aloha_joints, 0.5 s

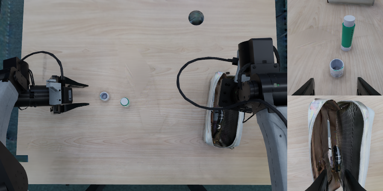R joints 3 109 101 -80 0 13, 363 -213 154, 3 -1 -100, -17 -99 0, 21. L joints 15 130 88 -71 63 115, 380 180 67, 6 -90 -42, -100 -7 0, 49. Camera 300 3 860, 10 1 -100, 0 -100 -1
[0.270, 2.266, 1.537, -1.241, 1.095, 2.015, 0.50, 0.054, 1.902, 1.758, -1.401, 0.006, 0.222, 0.21]

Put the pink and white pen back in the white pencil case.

[0.270, 2.266, 1.537, -1.241, 1.095, 2.015, 0.51, 0.053, 1.872, 1.773, -1.403, 0.011, 0.212, 0.21]
